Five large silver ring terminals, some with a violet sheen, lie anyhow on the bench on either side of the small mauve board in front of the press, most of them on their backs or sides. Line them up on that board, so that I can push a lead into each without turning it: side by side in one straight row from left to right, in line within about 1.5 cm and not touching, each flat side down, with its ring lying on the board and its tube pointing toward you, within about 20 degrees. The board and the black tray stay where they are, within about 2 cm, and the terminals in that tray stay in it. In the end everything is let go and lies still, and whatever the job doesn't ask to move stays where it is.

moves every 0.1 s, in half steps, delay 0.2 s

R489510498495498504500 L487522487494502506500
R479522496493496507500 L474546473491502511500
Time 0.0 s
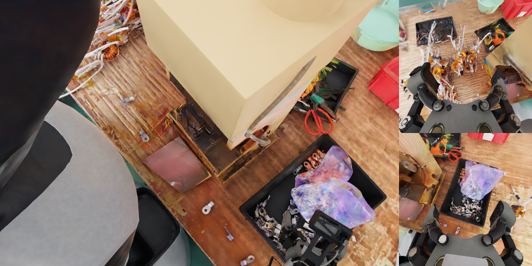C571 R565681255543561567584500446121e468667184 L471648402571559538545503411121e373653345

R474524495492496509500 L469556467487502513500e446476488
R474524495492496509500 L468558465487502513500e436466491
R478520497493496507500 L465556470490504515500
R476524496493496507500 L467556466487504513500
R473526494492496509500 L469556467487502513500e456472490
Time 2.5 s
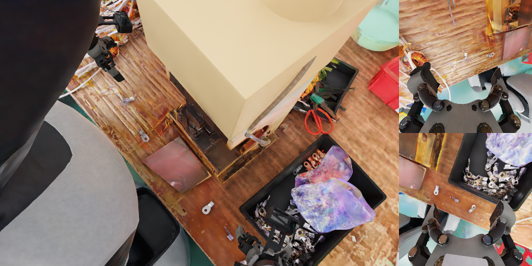C571 R539709250510587548589514456121e472657168 L439704367538592495539479410121e346634338

R491516496 L491526489495500504500e500494507
R492512497 L493518493e500492507
R492510497498500503500e511490488 L492516494498500503500
R494510498e515490488 L494514494
R495508497 L495512497498500503500
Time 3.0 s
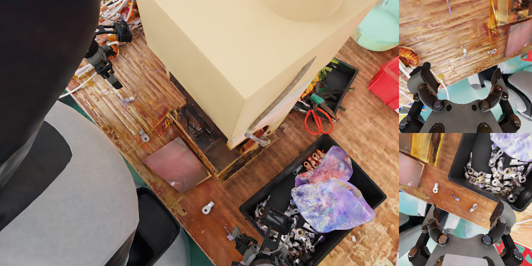C571 R538712249508588546589515457121e474656166 L436710364535593492539477411121e346634338

R494508498499498502500 L495510497
R494508498 L495510497
R496506499 L495510497499502502500
R497504501e512494493 L497508498
R498504499e512494493
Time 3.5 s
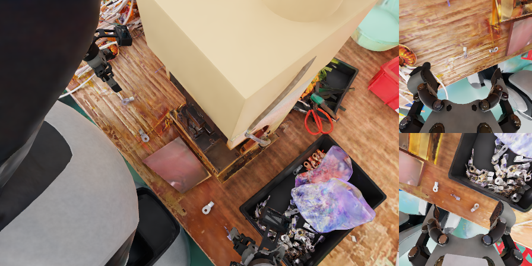C571 R536713249506589545589516457121e476654164 L435713363533594490539477411121e347634339

R498502496
hold
hold
hold
hold
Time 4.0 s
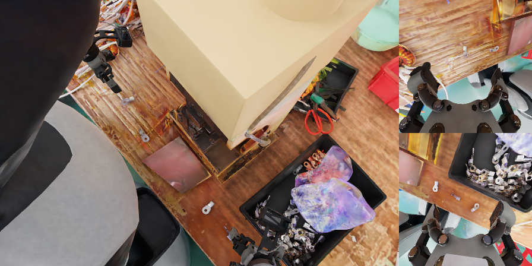C571 R536714249506589545589516457121e477653163 L435713363533594489539476411121e347634339

L503500492500508500500
L507498486503518499500
L510502481506528499492
L512504474507534497492
L514506471507534497480
Re513496494 L514508471507536497484
R489506502494492506500e530494494 L516508472508536496474
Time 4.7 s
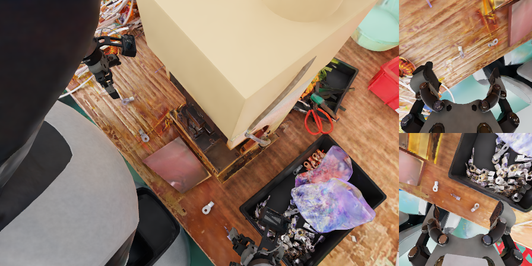C571 R536714249506589545589516457121e477653163 L436714359531594486518479404111e348633342

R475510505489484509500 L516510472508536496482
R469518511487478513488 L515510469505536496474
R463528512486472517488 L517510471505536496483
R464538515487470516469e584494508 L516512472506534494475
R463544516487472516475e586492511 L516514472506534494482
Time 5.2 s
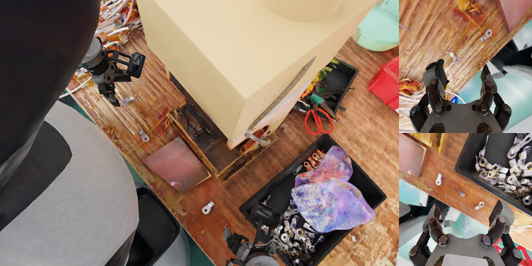C571 R530717250492592538592521467114e485653163 L438717352528594481484485402073e351634345

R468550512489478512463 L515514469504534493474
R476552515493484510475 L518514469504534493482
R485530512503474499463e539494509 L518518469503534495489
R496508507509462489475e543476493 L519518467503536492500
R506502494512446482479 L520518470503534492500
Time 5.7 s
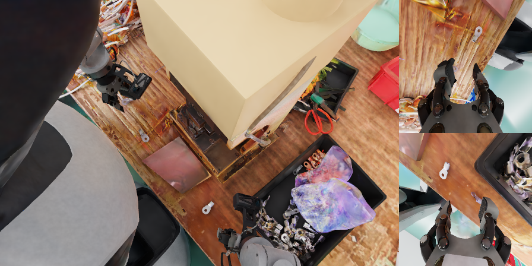C571 R521728253475593527595529487060e499654167 L441721346525594477453491412037e355637347

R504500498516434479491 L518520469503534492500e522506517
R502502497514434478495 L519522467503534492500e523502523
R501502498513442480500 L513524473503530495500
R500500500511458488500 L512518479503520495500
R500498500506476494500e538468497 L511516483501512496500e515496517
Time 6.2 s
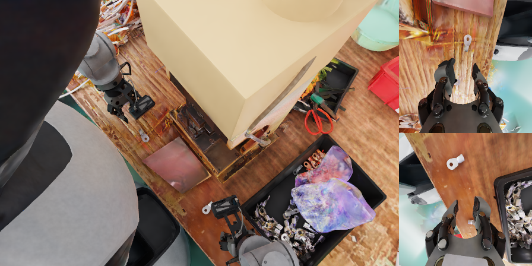C571 R521729254477594526591511541034e508648166 L446727339523593472427497432035e360640349

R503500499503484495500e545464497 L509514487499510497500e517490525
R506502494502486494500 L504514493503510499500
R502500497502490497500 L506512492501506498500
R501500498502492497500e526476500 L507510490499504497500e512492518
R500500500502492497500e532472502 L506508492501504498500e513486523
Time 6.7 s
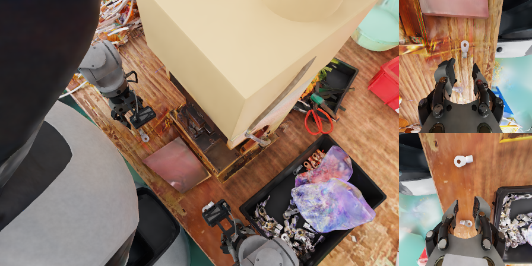C571 R521729254477593527581503559034e514643165 L448731336522593471420500440035e364641352

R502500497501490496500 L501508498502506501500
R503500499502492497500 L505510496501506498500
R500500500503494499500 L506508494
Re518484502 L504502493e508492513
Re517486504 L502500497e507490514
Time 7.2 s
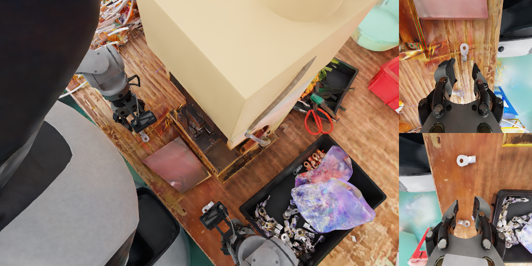C571 R521729254477593527576500565034e518639165 L448733335522593470418502443035e366640354

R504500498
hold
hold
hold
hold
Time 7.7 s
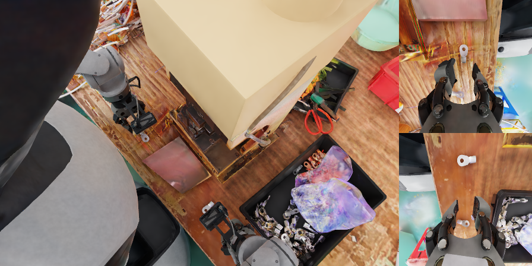C571 R521728254477593527576500566034e520638165 L449733334522593470417501444035e367639356

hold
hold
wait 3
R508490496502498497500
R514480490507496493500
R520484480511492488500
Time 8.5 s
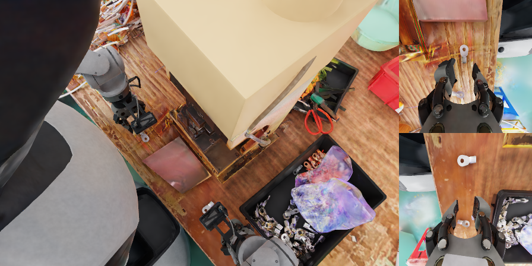C571 R521728254477593527576499566034e521636165 L449733334522593470417502444035e367639356

R520492473513490484500
R523500469514488483500e527424489
R522504467513486480500
R512506472506490487500
R505510477504492491500
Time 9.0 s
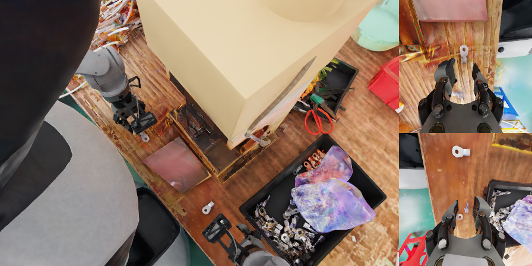C571 R527725251487591539569480569034e525623162 L449733334522593470417502444035e367639356

R513508484509492487500
R512510479508492488500
R504510483504494493500
R502510489501496496500
R503510495503496495500
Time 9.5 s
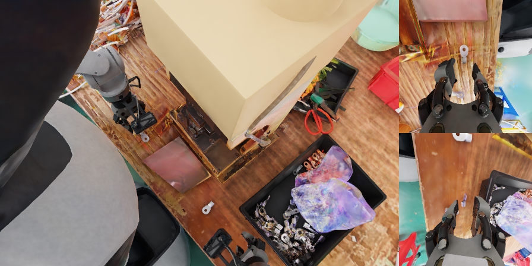C571 R531726247495589546561467572034e528615162 L449733334522593470417502444035e367639356

R505510496505498496500
R502512494503498495500
R502512497503498495500
R499512497502498497500
R499508497
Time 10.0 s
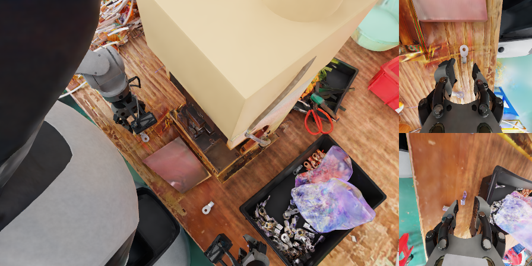C571 R533728246498587549557461572034e528615162 L449733334522593470417502444035e367639356

R497502498
R497502498
R497502498
R496502499
hold
